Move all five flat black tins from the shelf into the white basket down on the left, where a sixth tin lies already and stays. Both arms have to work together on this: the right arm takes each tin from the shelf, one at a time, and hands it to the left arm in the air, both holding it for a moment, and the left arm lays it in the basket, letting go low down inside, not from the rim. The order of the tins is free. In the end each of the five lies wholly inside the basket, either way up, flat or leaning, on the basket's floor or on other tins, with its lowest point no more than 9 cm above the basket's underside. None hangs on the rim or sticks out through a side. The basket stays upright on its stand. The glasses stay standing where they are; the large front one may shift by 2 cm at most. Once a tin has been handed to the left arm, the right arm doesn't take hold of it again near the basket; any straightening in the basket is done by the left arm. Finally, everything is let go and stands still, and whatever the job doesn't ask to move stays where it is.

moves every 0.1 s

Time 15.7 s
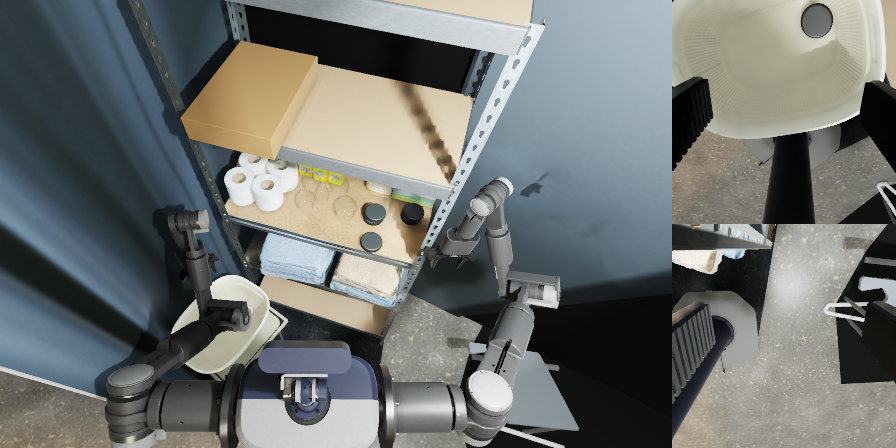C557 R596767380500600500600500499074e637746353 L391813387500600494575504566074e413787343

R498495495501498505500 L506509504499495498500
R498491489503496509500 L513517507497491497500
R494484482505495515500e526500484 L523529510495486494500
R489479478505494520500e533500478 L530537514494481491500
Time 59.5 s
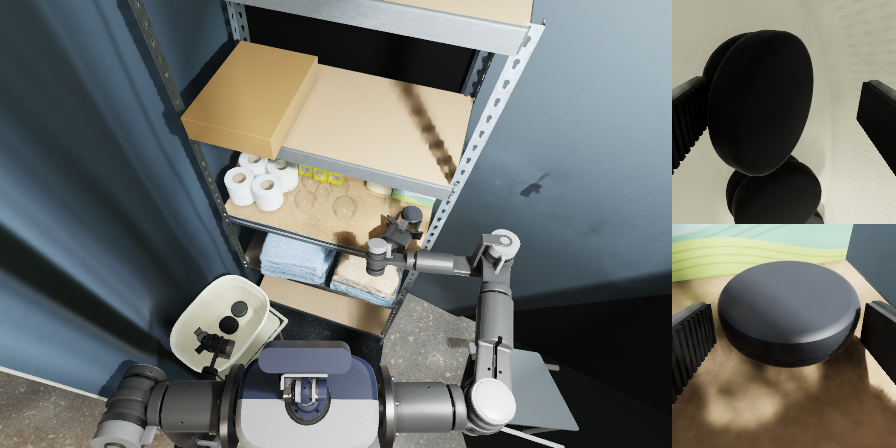C557 R579781438546538580586500450073e617728363 L374912356471593525430462561072e403820255

R504500507 L510500489
R504500506 L510496492
R503500504500500499494 L506487496
R502500502500500499494e498493501 L502480498
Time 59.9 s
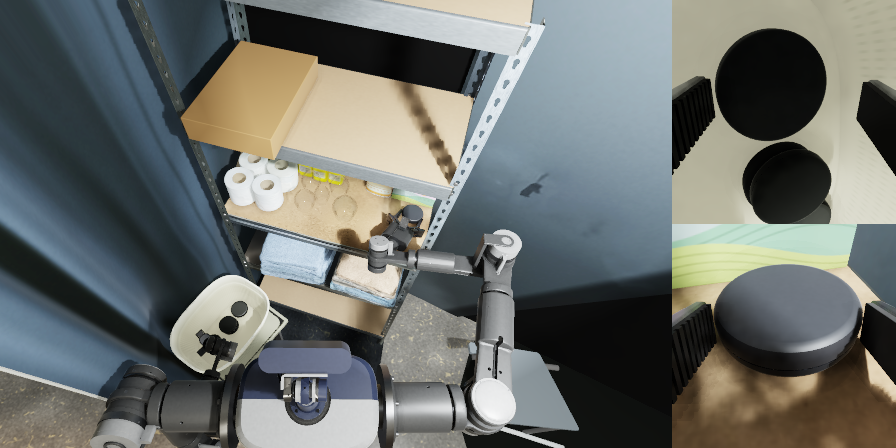C557 R580781440547538580586500449073e618728362 L377908354471593525430462561072e405819252

R501500501500500500494e498493501 L501486500
R500498501500500500504 L501496500
hold
hold
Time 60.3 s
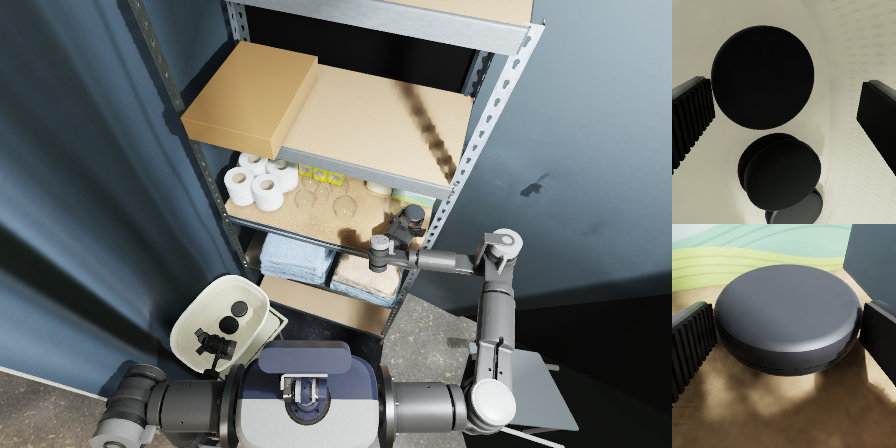C557 R581781440547538579586500449072e618726362 L377906354471592525430462560072e406819252

hold
R496490495 L504490501499500499500
R493480489 L507479503498499498500
R478478478500498500500 L520477511495498494500
R465480468499496499500 L531479518492497489500e500507545
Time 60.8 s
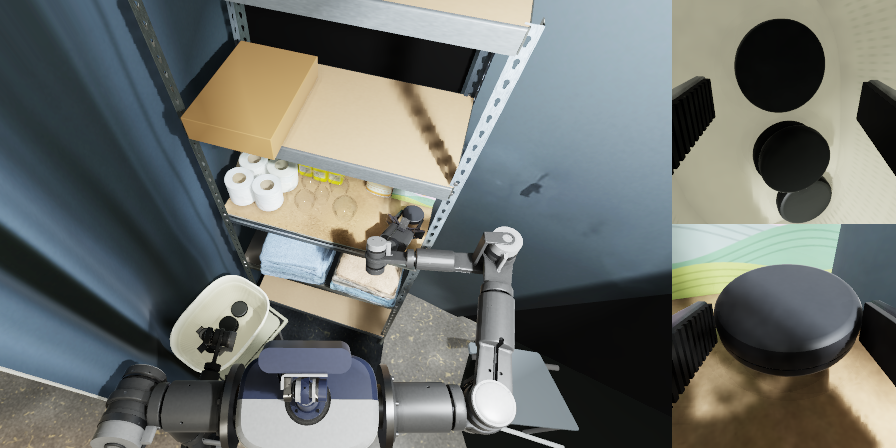C557 R577775433547538579586498449072e614723363 L383900354478596517426472562072e408820259

R452485463498493499500 L536478525492496486496e497506555
R447488461498492499500 L535477527492496486500
R445492461498491499500 L537477527492496484494
R443494461498491499500e452491504 L539478526492497483493
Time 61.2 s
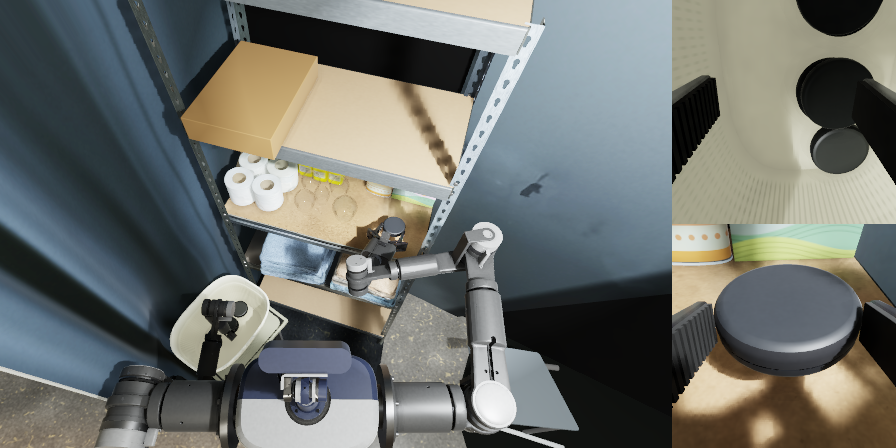C557 R557770417540540582591495458072e599721365 L399892362500600502420498559067e409820281

R443498461499491499500e448493502 L537478525493497482490e498493551
R443499462499491499500 L537478525493497482492e495491547
R443507462498490500500 L533478523493497483491
R443512463499490501500 L535478522493497482495
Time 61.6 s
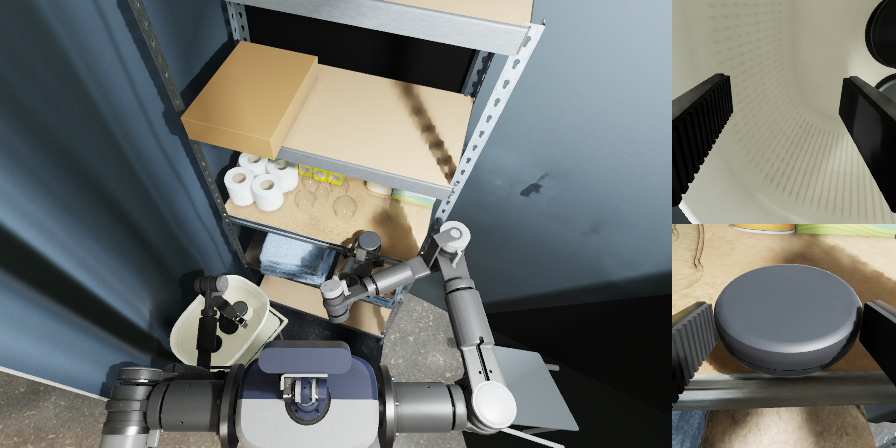C557 R534771401530541586595494470072e579721365 L415884370526596491421527555056e409816300

R445522466498488501500 L536478521493497481491
R446531469497486502500 L537477521493497481495
R452540477498486503500 L536476520493498482500
R456547483498485503500 L536475520493498482500
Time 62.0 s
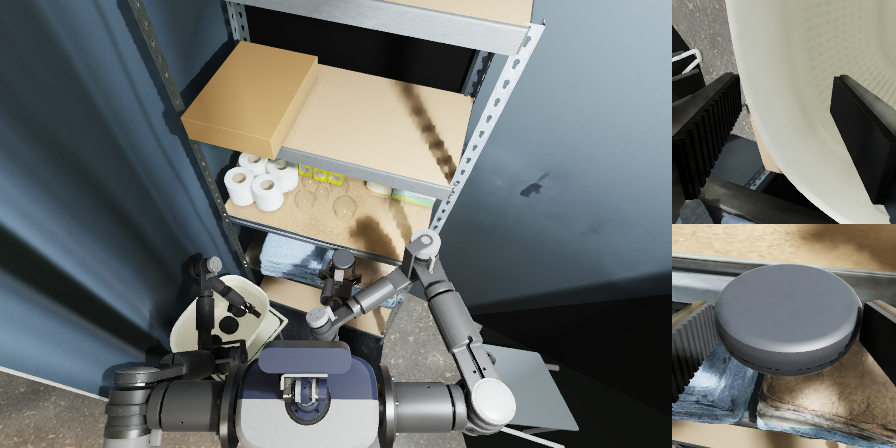C557 R513784391511544589599498489072e567729363 L431875377552583483430554548049e410810315

R463554489499484503500 L536474519493498483500
R468557493500484503500 L537473518492498484500
R474559494502484502500 L537472517492497484500
R477560495504484503500e512545496 L537472516492497484500
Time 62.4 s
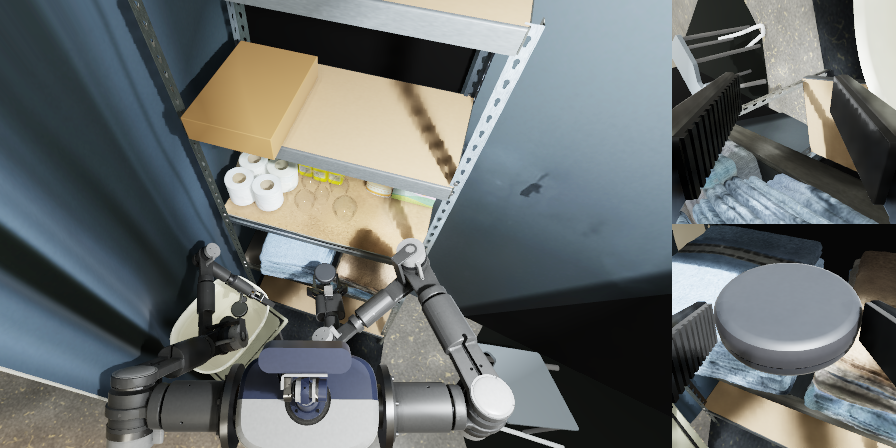C557 R498806388486541590599503514072e567742362 L447864383572565476445574537049e410802327

R478562494505484503500e516552493 L535472514492496483500
R480565493504485503500 L533471514492495481500
R481564493506485502500 L525477510492492480500
R482562494509485502500e517557480 L517483507493490479500
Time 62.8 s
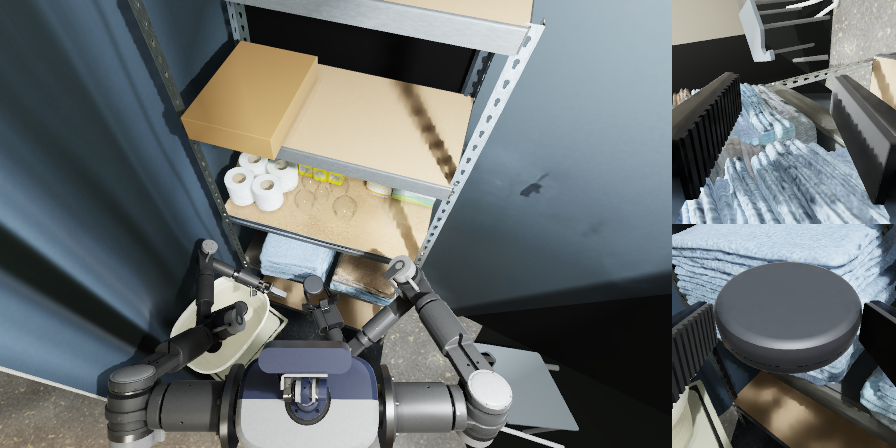C557 R487830387462530587592506538072e571761358 L460853388589539477466591524049e408797334

R483559492509487502500e521562475 L512490505495490481500
R488560492507490502500 L509495502495491483500
R490546493506492501500 L511499499496494489500
R493532494505494501500e512533479 L513501498497496494500
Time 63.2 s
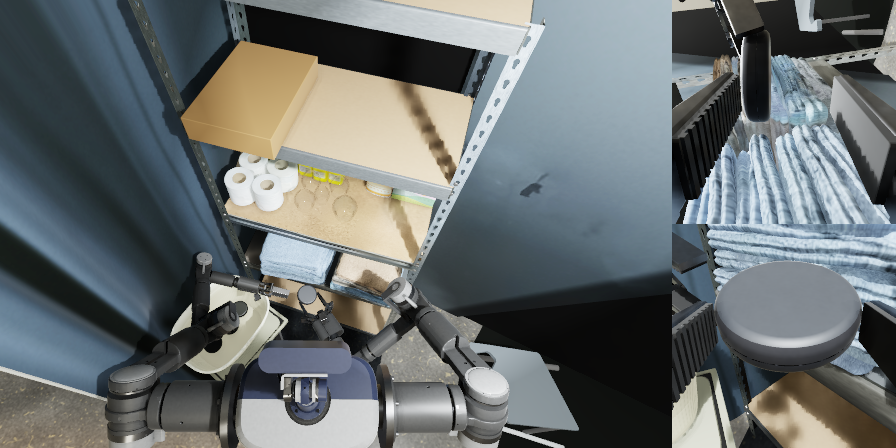C557 R481850385448519583585504552072e575779349 L465852388597519486483597516049e404798333

R496517496502496501500e514522486 L509501499499498497500
R504509499 L504501499
R502501501
hold
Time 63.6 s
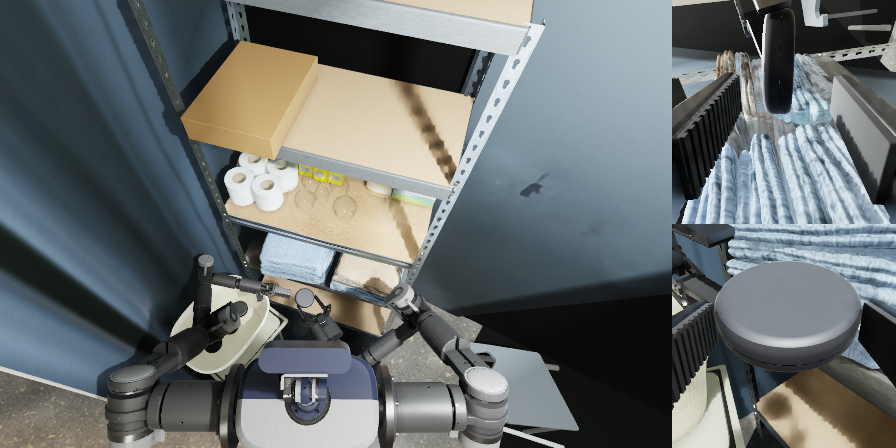C557 R481853384447518583584504554072e578784346 L467852388598517487485598515049e406799332

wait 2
L509500495501500500494
L519500491501500501494
L528502490500500500488
L532503492500500499492
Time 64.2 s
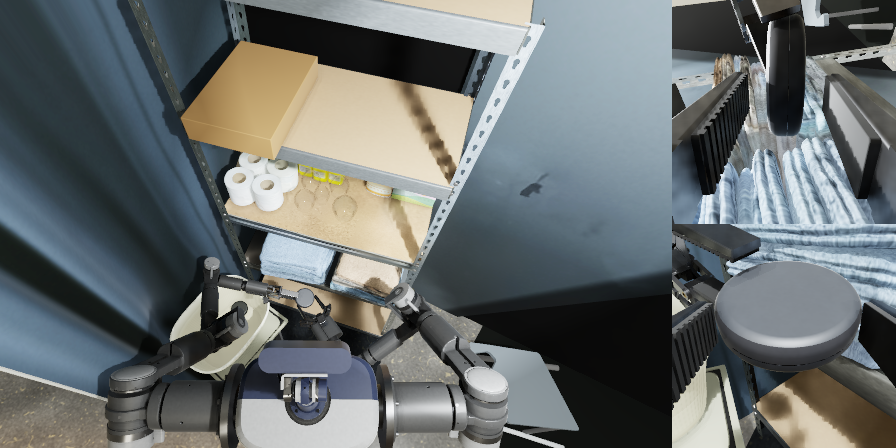C557 R481853384447518583584504554072e578784346 L475852386598518488485597516038e412800328

L528504494500500500488
L524503495500500500493
L513501497500500500488
L504500499500500500488
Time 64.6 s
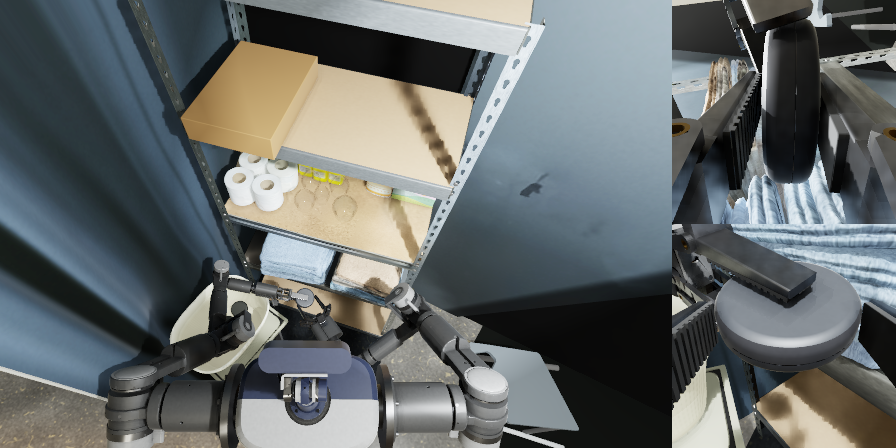C557 R481853384447518583584504554072e578784346 L482853385598518488484597516023e418801326

L500500500500500500488
L500500499500500500489
L500500500500500500494
L500501500500500500494
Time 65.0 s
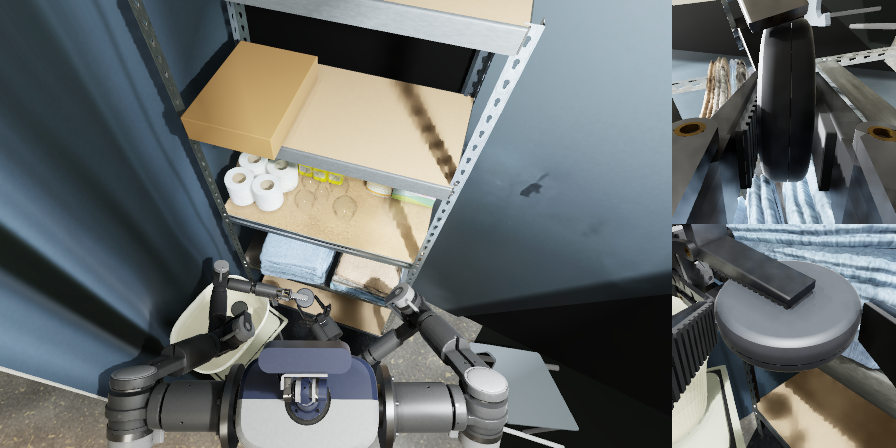C557 R481853384447518583584504554071e578784346 L482853385598518488484597516020e418801326

L500500500500500500494
L500500500500500500504
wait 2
R502500497500500500514
R504501493
R508504485e515515490 L489499505501501502500
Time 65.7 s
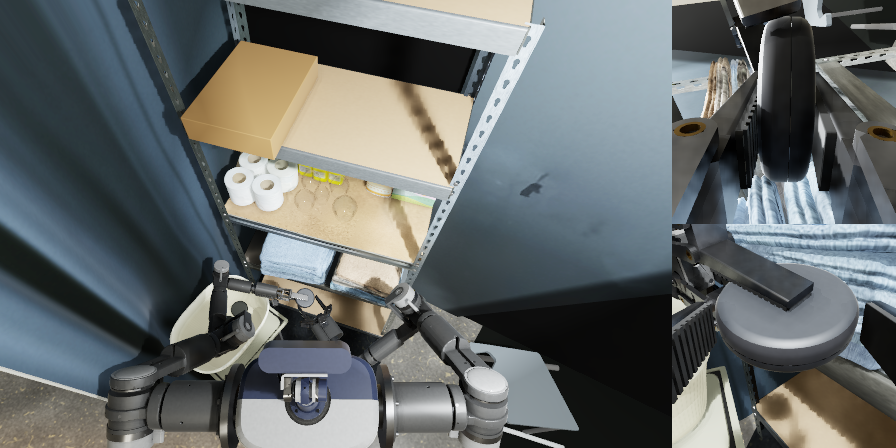C557 R482852382446517583584504554073e579785345 L482853385598518488484597516020e417801326

R512507479e520520486 L478499509502501505500
R520511474 L462503511505502514500
R520510471 L452508509508504521500
R516509473 L447511506510505524500
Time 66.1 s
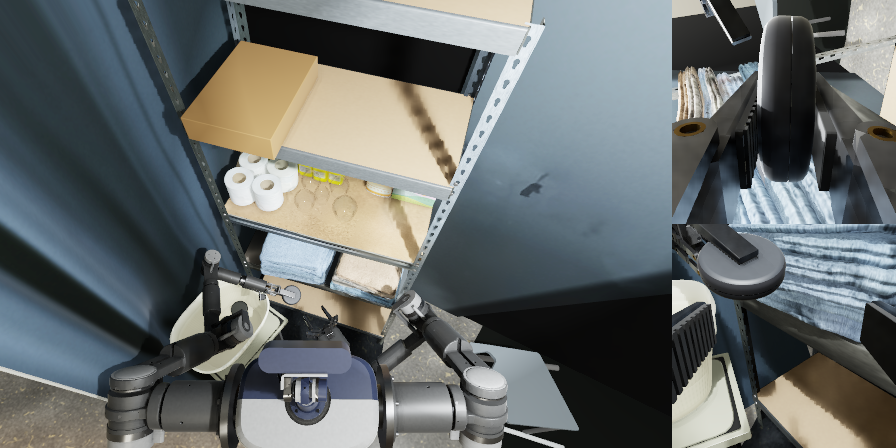C557 R488855372447517583584504553073e585791341 L466855388590541486464590525020e415801327

R513508477e515516485 L445514502511505525500
R507505487e514513487 L444516499511504525500
R505504496 L444517497510503526500
R502501499 L445519495510503526500
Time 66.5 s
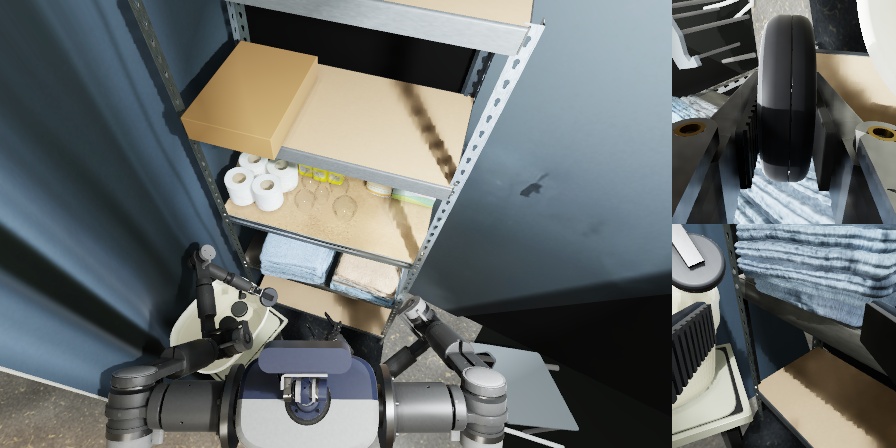C557 R491857368447518583584504554073e589795337 L441862388567573490435565540020e414805322

L445519494510504525500
L446522492509504525500
Re506505495 L446523492509504526500
Re507505494 L448525491510504526500
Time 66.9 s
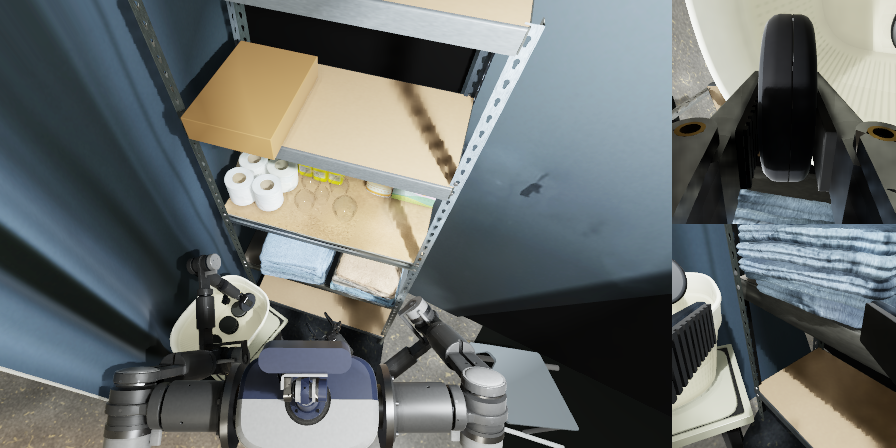C557 R491856367446518583584504554073e590795337 L418871385534594499419530551020e411811312

R502502500 L449527490510504526500
L451529487509505526500
L452530487509506526500
L456534488510506526500
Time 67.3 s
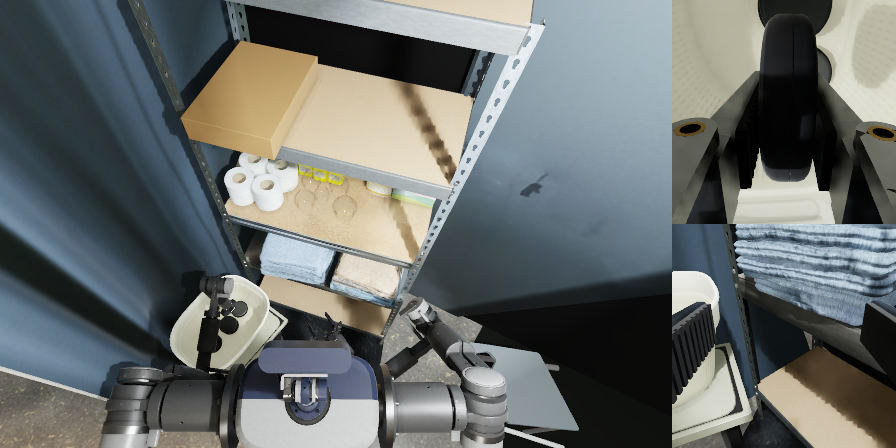C557 R491857367447518583584504554073e591796336 L397882383496599513419489558020e407818295

L460538487510507526500
Re506504495 L472547486506506520508
Re506505494 L484554488503504513500
R502501500 L492543492501502507500e506501484
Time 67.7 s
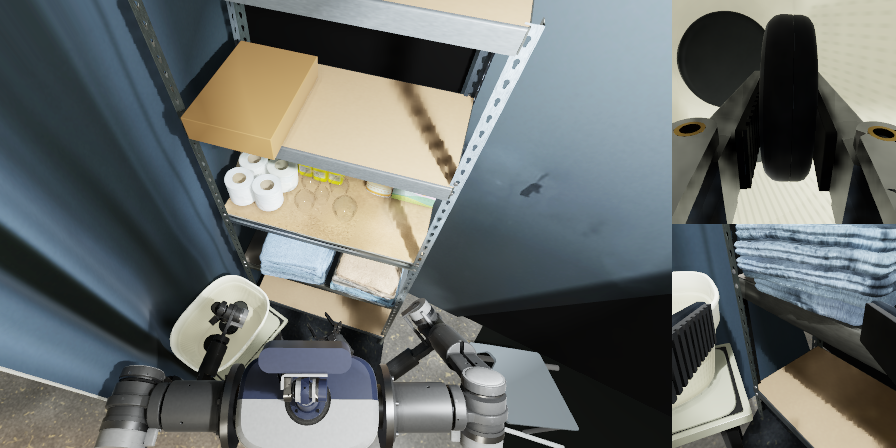C557 R491857368447518583584504554073e592797335 L386900380472593524429463560020e403821279

L497532493e511499493
L501516497
L500505498
hold
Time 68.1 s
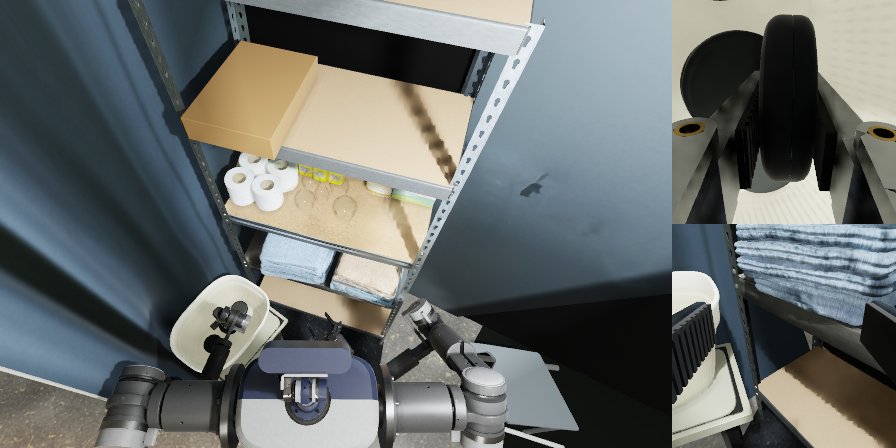C557 R491857367447518583584504554073e593797335 L386906379471593524430463561020e405821278

hold
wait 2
L500502500
L500503500
L500503500500500500514
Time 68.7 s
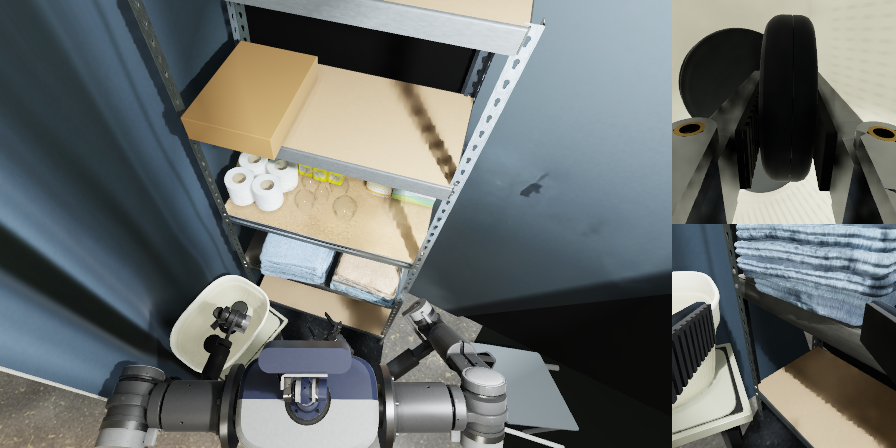C557 R491857367447518583584504554073e593797335 L386907379471593524430463561021e405821278

L500502500500500500514
L501502499500500500529
L502502498500500500522e509499497
L505503495500500500537e511499495
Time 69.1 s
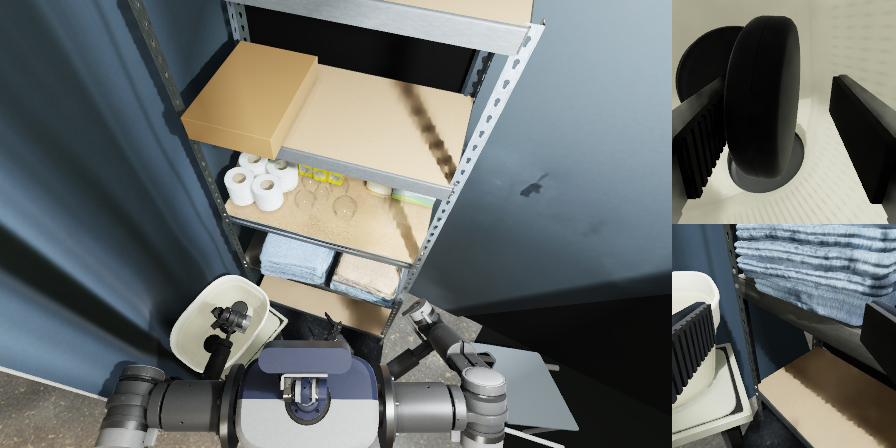C557 R491857367447518583584504554073e593797335 L386907379471592525430462561052e407821277

L509504493500500499527
L510504491500500500518
L510504490500500500506
L511500490
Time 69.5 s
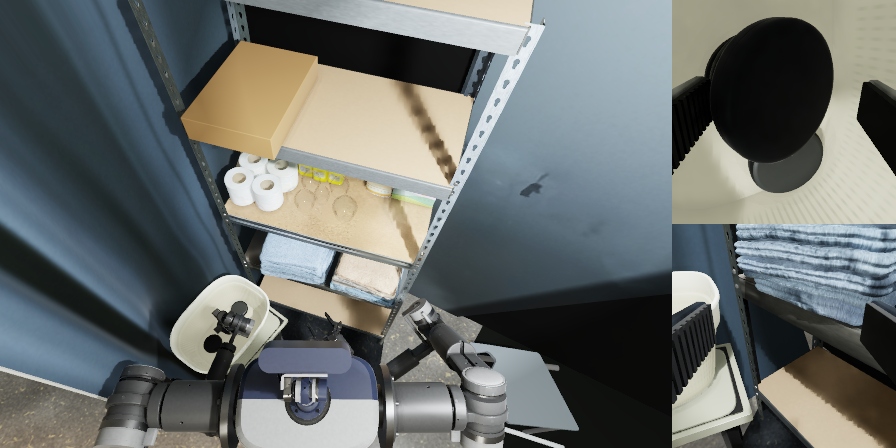C557 R491857367447518583584504554073e593797335 L390909376471593525430462560072e410821275

L509495491
L506486495
L502480498
L506470502498501496500
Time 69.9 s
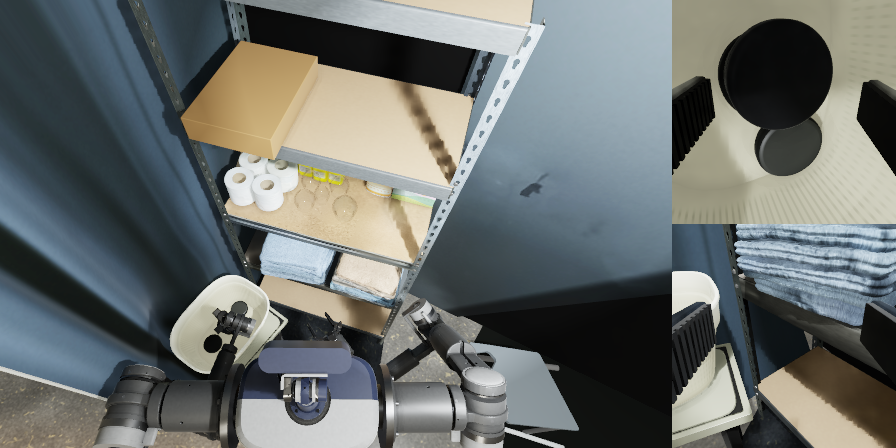C557 R491857367447518583584504554073e593797335 L392902374472593523430464561073e411821274

L511462502495502492500
L524458508492503485500
L535458511489505478500e485497550
L542458516489505476500e480494557
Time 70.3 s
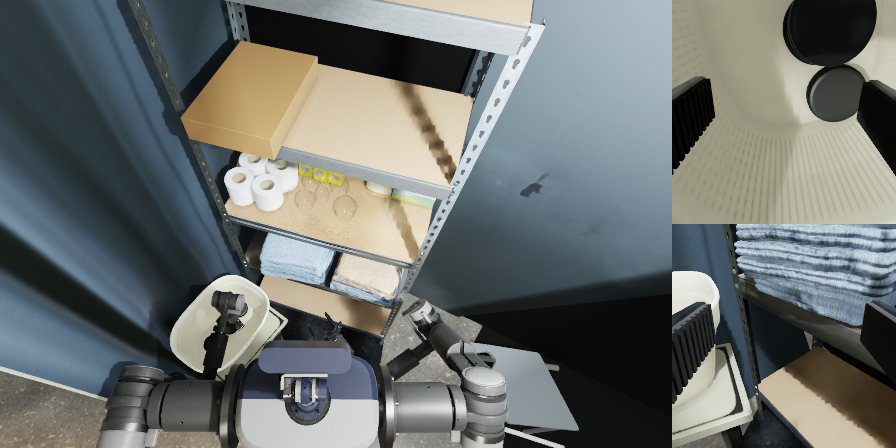C557 R491857367447518583584504554073e593797335 L406887374499600509428493569073e411819287

L540460517490505477500
L543464517490502477500
L545467516490501477500
L537474513492500481500e491487536
